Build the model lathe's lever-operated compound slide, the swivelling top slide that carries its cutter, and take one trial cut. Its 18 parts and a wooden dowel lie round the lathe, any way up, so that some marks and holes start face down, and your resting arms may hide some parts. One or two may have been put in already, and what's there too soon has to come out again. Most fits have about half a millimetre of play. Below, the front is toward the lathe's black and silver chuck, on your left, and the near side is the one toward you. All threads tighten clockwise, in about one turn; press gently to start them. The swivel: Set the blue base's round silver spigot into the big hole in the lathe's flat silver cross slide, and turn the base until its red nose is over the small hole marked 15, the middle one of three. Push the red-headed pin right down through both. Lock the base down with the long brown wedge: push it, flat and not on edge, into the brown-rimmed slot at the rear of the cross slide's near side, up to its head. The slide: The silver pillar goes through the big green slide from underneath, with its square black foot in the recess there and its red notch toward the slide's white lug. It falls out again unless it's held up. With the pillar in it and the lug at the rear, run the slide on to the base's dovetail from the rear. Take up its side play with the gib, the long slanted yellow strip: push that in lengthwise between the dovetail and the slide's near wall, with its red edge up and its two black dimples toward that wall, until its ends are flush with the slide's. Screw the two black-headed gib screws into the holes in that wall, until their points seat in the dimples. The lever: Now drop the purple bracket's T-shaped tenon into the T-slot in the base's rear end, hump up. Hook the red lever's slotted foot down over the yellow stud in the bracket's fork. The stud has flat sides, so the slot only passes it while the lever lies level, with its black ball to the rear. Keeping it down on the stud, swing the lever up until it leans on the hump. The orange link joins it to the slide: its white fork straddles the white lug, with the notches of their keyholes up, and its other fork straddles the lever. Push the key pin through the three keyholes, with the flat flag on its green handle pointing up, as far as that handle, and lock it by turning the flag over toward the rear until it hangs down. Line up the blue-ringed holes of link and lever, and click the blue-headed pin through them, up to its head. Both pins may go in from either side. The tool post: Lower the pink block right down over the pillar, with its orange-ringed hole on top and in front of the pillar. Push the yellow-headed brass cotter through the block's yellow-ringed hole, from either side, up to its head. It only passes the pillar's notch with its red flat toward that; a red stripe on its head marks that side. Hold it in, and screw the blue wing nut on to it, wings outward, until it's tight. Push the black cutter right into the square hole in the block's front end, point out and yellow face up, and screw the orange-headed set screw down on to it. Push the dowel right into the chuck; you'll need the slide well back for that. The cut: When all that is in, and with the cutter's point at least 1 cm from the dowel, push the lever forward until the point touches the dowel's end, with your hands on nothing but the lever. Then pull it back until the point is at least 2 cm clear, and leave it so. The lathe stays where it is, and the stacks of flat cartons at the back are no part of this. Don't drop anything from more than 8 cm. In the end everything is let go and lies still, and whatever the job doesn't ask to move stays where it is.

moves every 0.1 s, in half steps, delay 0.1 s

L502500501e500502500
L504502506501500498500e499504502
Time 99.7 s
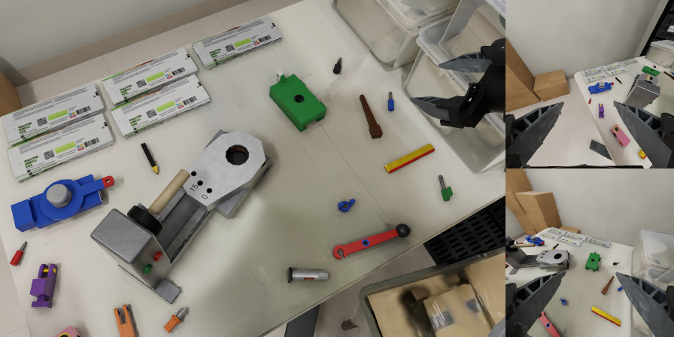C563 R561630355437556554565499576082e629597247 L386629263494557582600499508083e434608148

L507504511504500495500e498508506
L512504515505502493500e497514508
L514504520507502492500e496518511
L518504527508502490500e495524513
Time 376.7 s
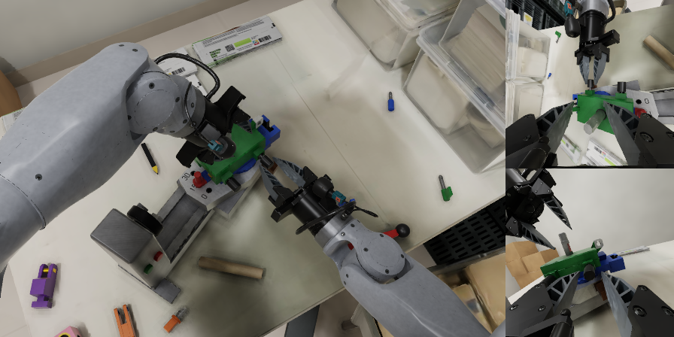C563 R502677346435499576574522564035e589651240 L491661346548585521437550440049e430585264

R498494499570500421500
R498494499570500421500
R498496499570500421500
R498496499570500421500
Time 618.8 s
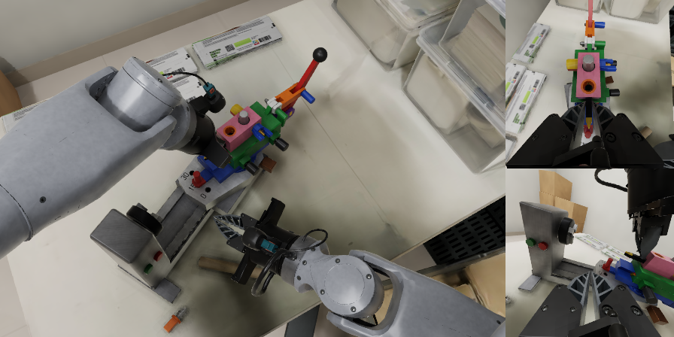C563 R479671316422532553546473584001e601645250 L481666347532589532569501428010e429580262

L507502505
L504502501
hold
hold
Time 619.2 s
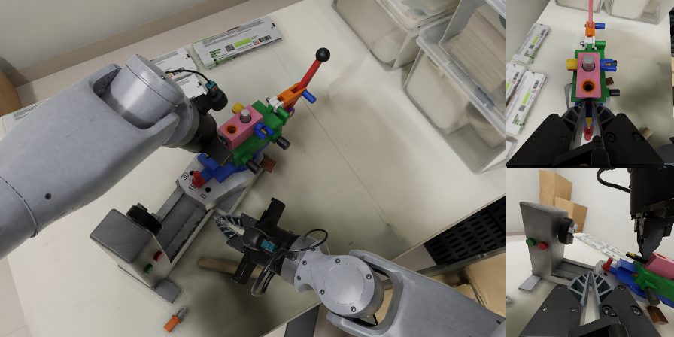C563 R479671316422532553546473584001e601645250 L482666348531590531570501428010e430580263

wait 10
R522504521515504501530
R546508539527508503530
R539518528518506498517
R539520526518508498500
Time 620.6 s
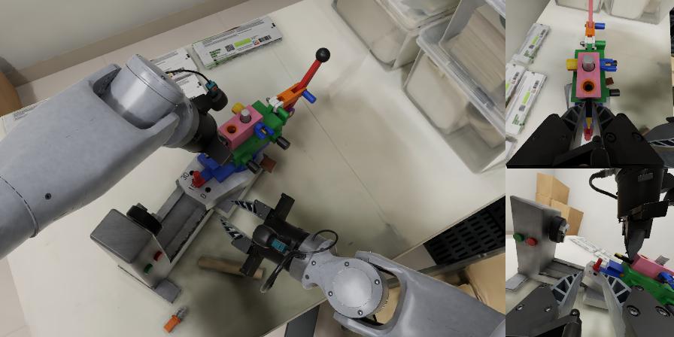C563 R483671320423524559549465579029e603643250 L482666348531590531570501428010e430580263

R549512541527510503500
R539518528515508499500
R536516525513506498500
R536508530521508501500
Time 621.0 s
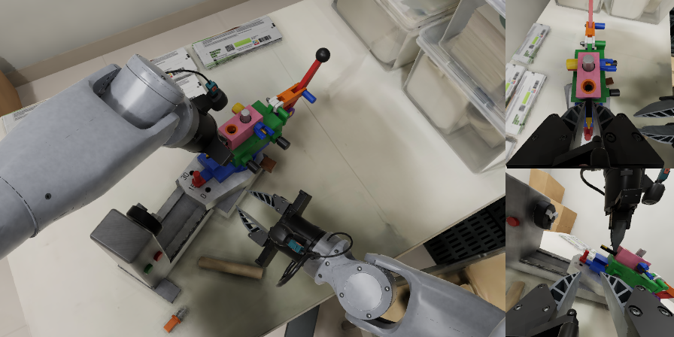C563 R491673326426515566554455571031e605641249 L482666348531590531570501428010e430580263

R538514530520508498500
R523510519511504500500
R517508519508504501500
R514504522508504501500
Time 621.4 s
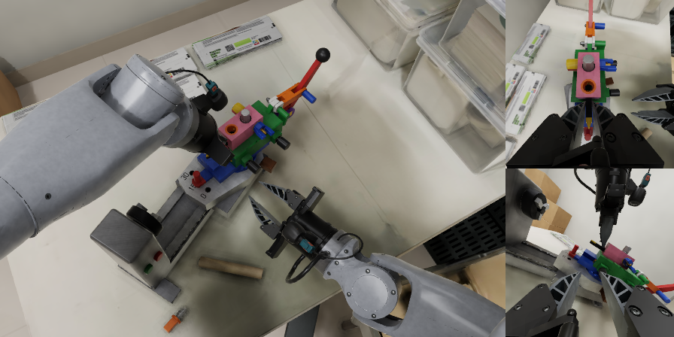C563 R496674331429507570557448563031e605641249 L482666348531590531570501428010e430580263

R511504523508504501500
R510500520508502501500
R507502515
R507500515504502499500
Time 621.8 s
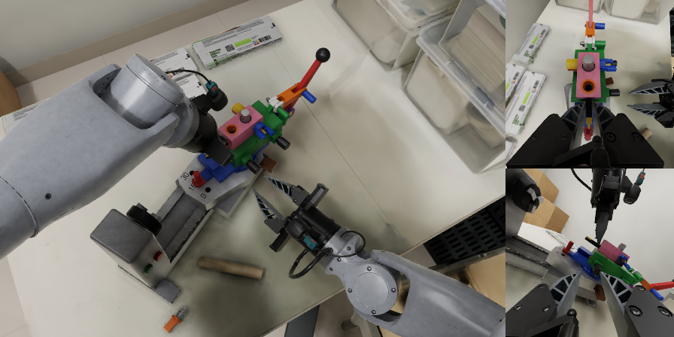C563 R498675334430503571558445560031e604642250 L482666348531590531570501428010e430580263

R506500513506504500500e492506497
R506500513506502500500e491508495
R506500513504502501500
R505500510
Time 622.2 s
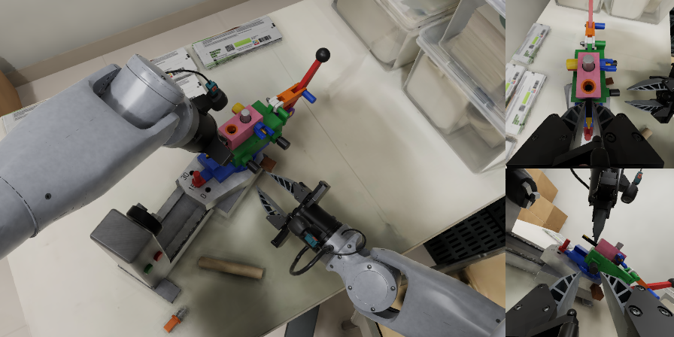C563 R500675336431501572559443557031e603643250 L482666348531590531570501428010e430580263

R502500505
R501498504
R501498504
R501498504
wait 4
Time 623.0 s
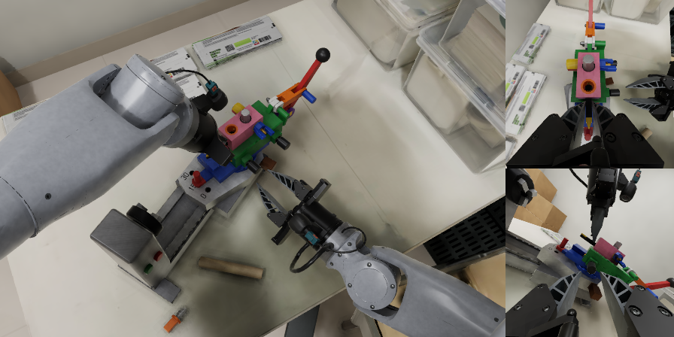C563 R500675337431500572560443557031e603643250 L482666348531590531570501428010e430580263

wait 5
R493500508
R488500517
R484500516
R485502512
R488504509
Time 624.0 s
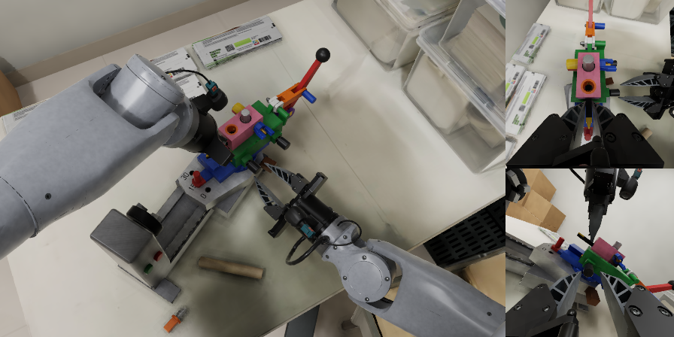C563 R498675341431499573560442556031e601645251 L482666348531590531570501428010e430580263

R491504507
R490504505
R490502505
R490502505
